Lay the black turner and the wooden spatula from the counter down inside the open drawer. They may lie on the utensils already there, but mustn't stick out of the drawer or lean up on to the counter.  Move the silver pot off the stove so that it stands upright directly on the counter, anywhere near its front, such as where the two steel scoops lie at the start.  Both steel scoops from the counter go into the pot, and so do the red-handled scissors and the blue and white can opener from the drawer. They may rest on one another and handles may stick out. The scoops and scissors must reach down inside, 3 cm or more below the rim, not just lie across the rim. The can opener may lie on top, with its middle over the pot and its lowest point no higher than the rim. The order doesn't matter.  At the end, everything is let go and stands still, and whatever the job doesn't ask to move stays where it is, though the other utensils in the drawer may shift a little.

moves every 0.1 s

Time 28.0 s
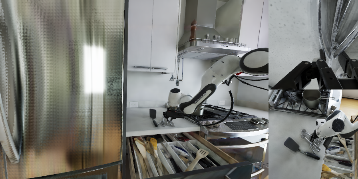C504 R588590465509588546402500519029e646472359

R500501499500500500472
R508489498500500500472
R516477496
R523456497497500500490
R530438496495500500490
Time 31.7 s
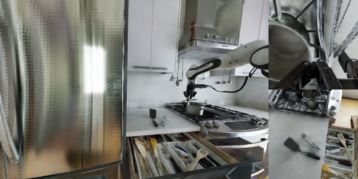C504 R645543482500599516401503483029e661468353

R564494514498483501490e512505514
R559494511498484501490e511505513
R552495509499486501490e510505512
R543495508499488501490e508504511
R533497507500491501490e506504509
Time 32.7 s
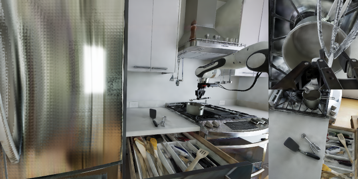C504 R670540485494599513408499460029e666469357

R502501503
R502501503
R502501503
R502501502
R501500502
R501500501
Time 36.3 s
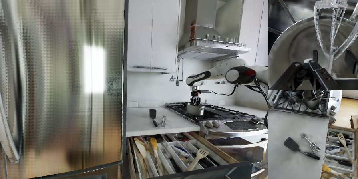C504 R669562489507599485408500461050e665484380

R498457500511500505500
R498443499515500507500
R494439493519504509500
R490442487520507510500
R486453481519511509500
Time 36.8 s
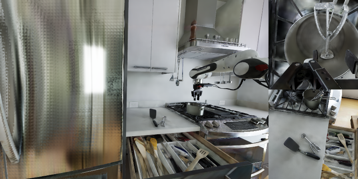C504 R669542491502600503406503465050e665476369

R484464477518513509500
R484477478515512508495
R485486479512511507495
R489496484508507505500
R492501489505504505500
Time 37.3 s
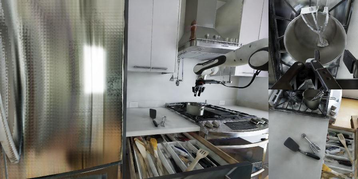C504 R665532486499598518403503478045e665468354

R494504494503502504500
R495504497503501504500
R495503499503501504500
R495502499503501504500
R497501498502501503500
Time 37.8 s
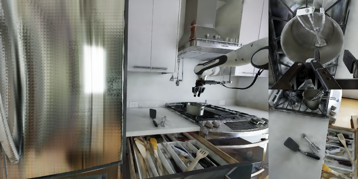C504 R664533485496598520402501479045e665467352

R499500497
R501499498
hold
hold
hold
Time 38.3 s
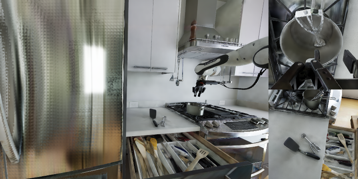C504 R664532484495598521402499480045e665467350

R500501502
R499501502
R499501502
R499501502
R499501502
R498502502e500501503
R494504502499501499500e499501503
R488507502499503498500e497501504
R481510502499505497500e496502504
R474514501499507496500e494502505
R468517500499509494500e492502505
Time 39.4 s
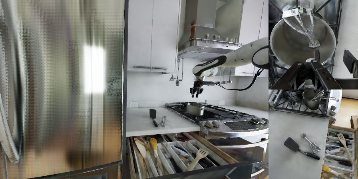C504 R657536484496598519401499484045e663467351

R462520499499511493500e490502505
R457522498500513493500e489502505
R452524496501514492500e488502505
R449525494502514492500e487502504
R446525492503515492500e486502504
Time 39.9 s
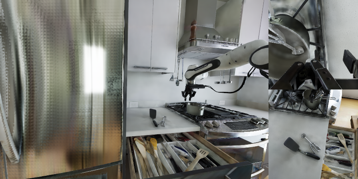C504 R637544482504598519400505498045e659468353

R443525490505515492500e485503503
R441525488507515492500e484503502
R439525486508515493500e483503501
R438525483509514494500e483503501
R439524481510513495500e483503500
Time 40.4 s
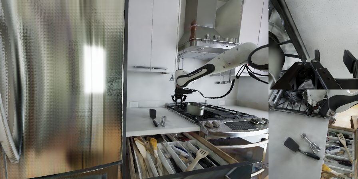C504 R611554476514596524402510516045e653469354

R440523479511512496500e484503499
R442521478511512498500e484503499
R444520476512511499500e485503498
R447518476512510499500e485503498
R450517475511509500500e486502497
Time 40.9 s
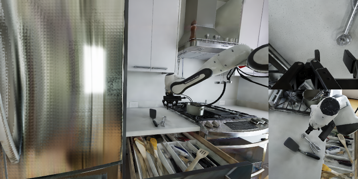C504 R587563465518593533405508529045e647470353

R455515476511508501500e487502497
R460513478510506501500e488502497
R467510481509505501500e490502497
R474508485508505501500e492501497
R481506490507504501500e494501498
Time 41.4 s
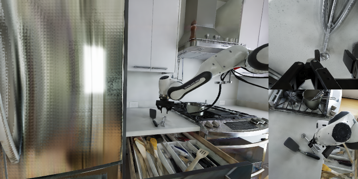C504 R571568456517590540407502536045e643471352

R489503495506503500500e496501498
R496501500505502500500e498500499
R501499503504501499500
R503498504503501499500
R503498504503501498500
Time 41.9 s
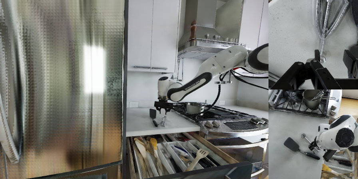C504 R568569454516590541407500538045e642471352

R503498504503501498500
R503498504503501498500
R503499503
R502499501
hold
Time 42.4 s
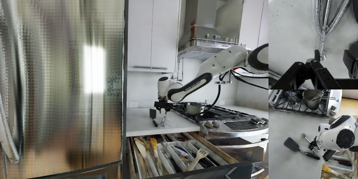C504 R569569455517588544408500538045e642471352

hold
hold
R502500500
R502500501
hold
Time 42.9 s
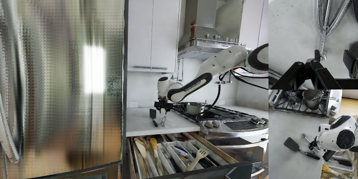C504 R569569455518588544408500538045e642471352

hold
hold
R501510506500500500505
R504520511500501500505
R506533517500502501510
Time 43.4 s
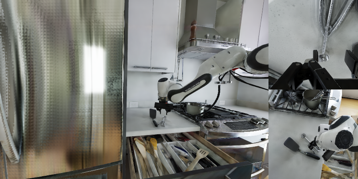C504 R571571456520588543408501539051e641472353

R505541522500502501506
R503539521
R500537518500501502500
R497533516500501503500
R495527512501501503500
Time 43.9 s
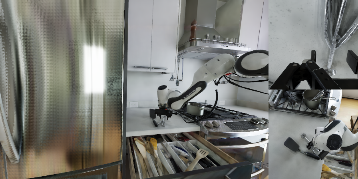C504 R574586460522588542409503542056e638476359

R494523510501500503500
R494515508501500503500
R494507507501499503500
R494501507501499503500
R494499507501499503500
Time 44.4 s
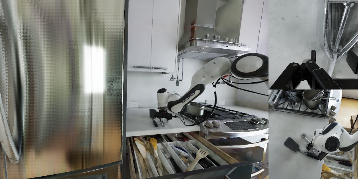C504 R574591461522588542409502542056e636478362

R495498506
R495499506
R496500505500500502460
R498501504500500501460
R499502502500500501460
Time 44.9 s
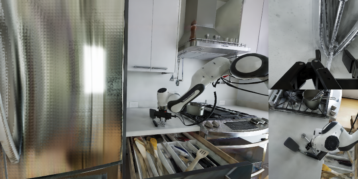C504 R573590463520588543409500542037e636478362

R499502500500500501460
R499501499500500500468
R499500498500500500477
R507489495500500500477
R514477492499500500477
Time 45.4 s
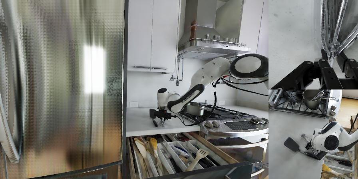C504 R573590463519588543409500542023e637477362

R522456492497500501490
R528437490495500501490
R529424491491499502490
R527418492488499503490
R522419495487498504490
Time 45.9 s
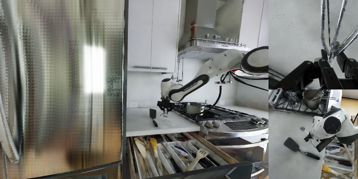C504 R580569466517591538410498544023e643472356

R517422498486498505490
R511436498487497504490
R507449498488497504490
R502470495491497502490
R498485493493497502490
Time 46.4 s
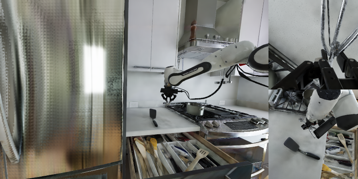C504 R585548468513595530410499544023e647470353

R497495491494497501490
R496499490494497501490
R497499491495497501490
R497498492495497501490
R498497494496498501490
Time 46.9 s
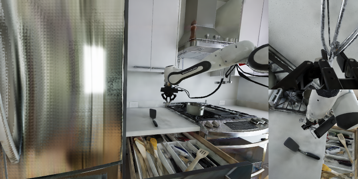C504 R584548467512596526409500542023e647470353

R499497496
R499499498
hold
hold
hold
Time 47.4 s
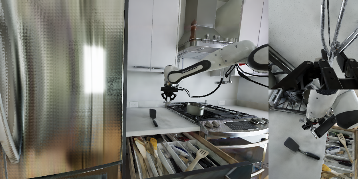C504 R584547466511596525409500541023e647470353

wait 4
R501499501e500500499
R504499503500499499490e501500500
R509499505499497499490e502500501
R514499509498495499490e503501503
R520499513497493498490e503501505
R524498515496491498490e504502506
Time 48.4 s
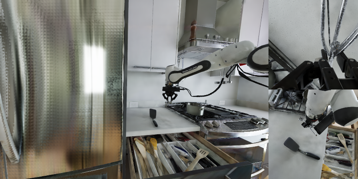C504 R588547468511597523407502537023e648470354

R528498517496489498490e505502508
R532498519495488498490e505502509
R536498521495486498490e506503510
R538498522494484499490e507503511
R542497523494483499490e508504512
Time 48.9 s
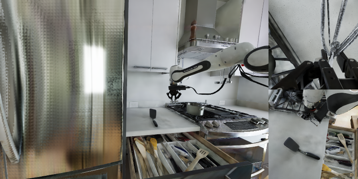C504 R602546476510598519402506521023e651471357

R546497523494482499490e508504512
R549496523494481499490e509504512
R550496522494480500490e510504513
R552496522494479500490e511505513
R554496521495478501490e512505513
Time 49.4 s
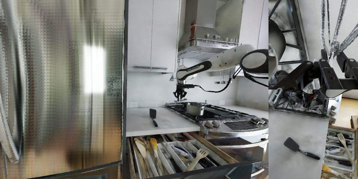C504 R621545484506599513400507496023e655472361

R555496520496478501490e512505513
R556495519496477501490e513505512
R556495517497477501490e513505512
R556494515497477502490e514505512
R555494514498478502490e514505511
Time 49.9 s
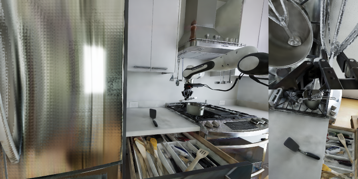C504 R643543490500600510406503467023e661473365

R554494512499478502490e514505510
R553494511499479502490e514505510
R551495509500479502490e514505509
R548495508500481502490e514505508
R545495507501482502490e513505507
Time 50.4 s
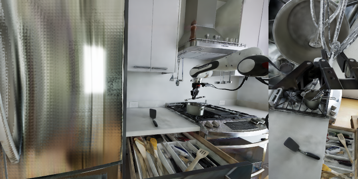C504 R664541493495600508417500444023e666474367

R542495506501483502490e512504507
R538495505502484502490e511504506
R534496504502486502490e510504505
R529496503502488501490e508503504
R524497502501491501490e506503504
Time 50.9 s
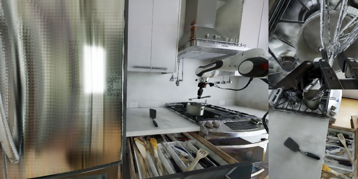C504 R678539494490599509429499429023e671475368

R518498502501493500490e505502503
R511498502501495500490e503502503
R506499502501497500490e501501502
R503499502
R502500502
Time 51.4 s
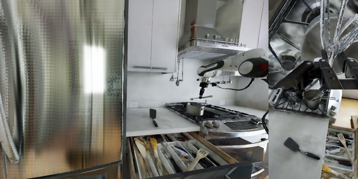C504 R681539494489599509433499425023e672476369

R502500502
R502500501
R502500501
R502500501
R502500501
hold
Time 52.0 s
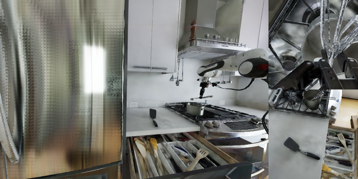C504 R682539494489599509433499425023e672476369

hold
hold
hold
hold
hold
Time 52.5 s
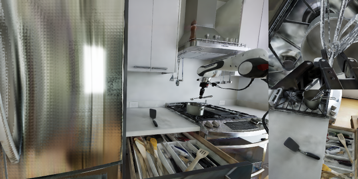C504 R681539494489599509434500425023e672476370

hold
R498508501497500496490
R496517501494500493490
R494530502490500488490
R495537503487501484490
R497532504489502486490
R499528506492502488490
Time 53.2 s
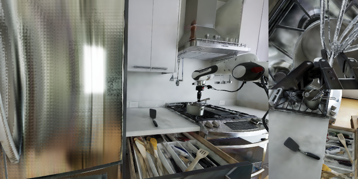C504 R677549494500600498436498423023e669481376

R503522505494502490490
R506518502495503491490
R507514501496503492490
R506510500497503493490
R506508500498503494490
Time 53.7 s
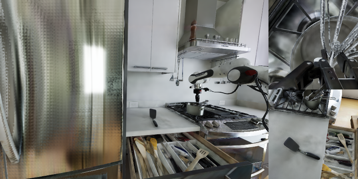C504 R677557495506600492436498423023e668485381

R506507500498503494490
R506507499499503495490
R505507499499503495490
R505508499500503496490
R505505499500502496490
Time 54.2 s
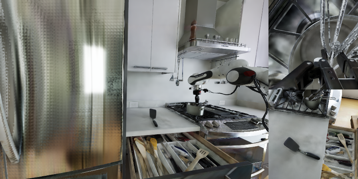C504 R677560495507599490435497424023e668486382

R506503499500502496490
R506501500501502496490
R506500500501502496527
R506500500501502496527
R506500500501502496527
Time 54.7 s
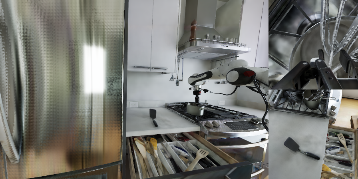C504 R677560495508599490435498424037e668486382

R504501500501502496517
R501501500501501498508
hold
R499501498
R500501497
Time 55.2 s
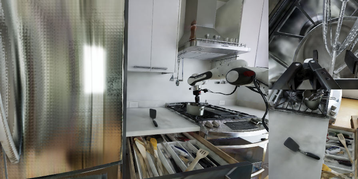C504 R678561496510599491434500425050e668486382

R500501497
R500500497
R500499497
R500498498
R500498499
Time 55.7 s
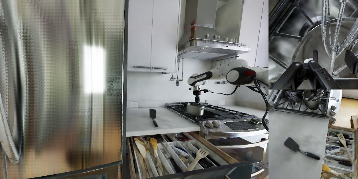C504 R678561495510599491434500425050e667486382

hold
hold
hold
hold
R500487501502500503500
R499474501504500505500
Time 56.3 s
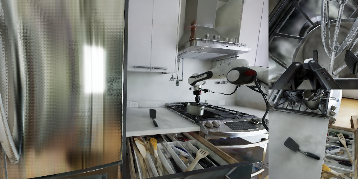C504 R678559495510599492434500425050e668485381

R494455499508502509500
R487440496511503513500
R474448488511507513500
R465461480509511511500
R460478477507513509500
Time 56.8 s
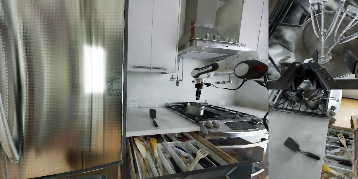C504 R673541494499600504428502431050e668477371

R458491476505514507492
R462498478504513506492
R467500480503512505495
R472500483502511505500
R477499486502509505500
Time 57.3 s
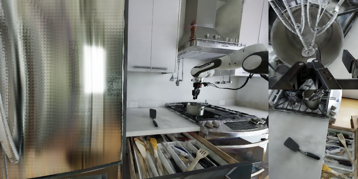C504 R661540487497600509419502442042e665471361

R481499489502507505500
R484499492502506504500
R486498493501505504500
R486498495501505504500
R486498496501505504500
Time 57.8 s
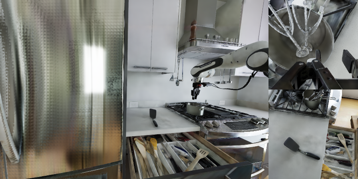C504 R657540484496599511415502447042e664469357

R485498496502505504500
R487498497501504504500
R490498498501502504500
R492497500501501504500
R494498501500501503500
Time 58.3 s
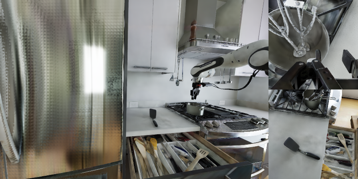C504 R655539482496599512414502450042e664468355

R495498501500501503500
R495498502500501503500
R495498502
R497498502
R499498502
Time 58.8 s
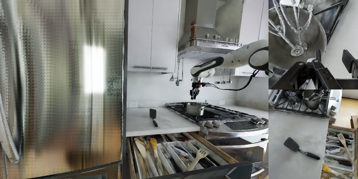C504 R654539482493599512413500450042e664468354

R501498502
R501498502
R501499502
hold
hold
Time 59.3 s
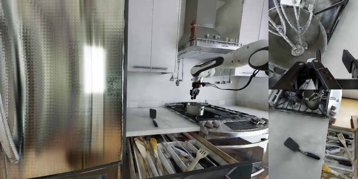C504 R654539483493599512413500451042e664468355

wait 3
R498514503497500498500
R497528506493500497500
R496542509491500495500
R498550511489500493500
R501544511491500493500
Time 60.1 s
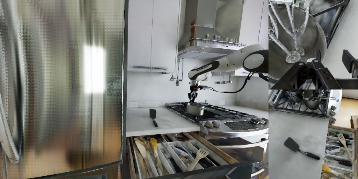C504 R652550484495600505413498450042e663471361

R502537509493500494500
R504530506495500495500
R506524503497500496500
R506521502499500496500
R506514502500500496500
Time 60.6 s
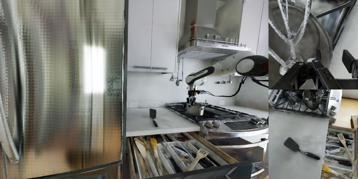C504 R651561486497600499413497450042e663475368

R505508501501500496500
R505505500501500497500
R505503500501500497500
R505503499501500497460
R505503499501500497460
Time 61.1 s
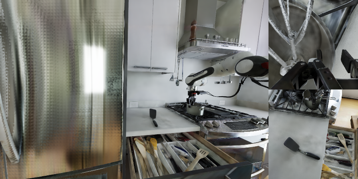C504 R652562486498600500413498450033e663475368

R504503499500500497462
R502503498500500498472
R501501498500500499482
R500501499500500500492
R498501498500500500495
